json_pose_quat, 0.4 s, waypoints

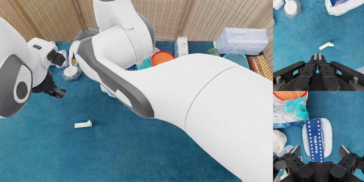R 563 98 227, -1 1 -100, -100 -4 1, 85. L 414 287 279, 0 0 -100, -31 -95 0, 1. Camera 237 9 835, 36 3 -93, 10 -99 1
{"right": {"position": [0.563, 0.098, 0.227], "rotation": [0.000, -0.721, 0.693, 0.004], "gripper": 0.085}, "left": {"position": [0.414, 0.287, 0.279], "rotation": [0.000, -0.988, 0.155, -0.002], "gripper": 0.001}}

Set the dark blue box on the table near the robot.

{"right": {"position": [0.575, 0.115, 0.220], "rotation": [-0.002, -0.721, 0.693, 0.003]}, "left": {"position": [0.419, 0.288, 0.276], "rotation": [0.000, -0.992, 0.126, -0.001], "gripper": 0.000}}
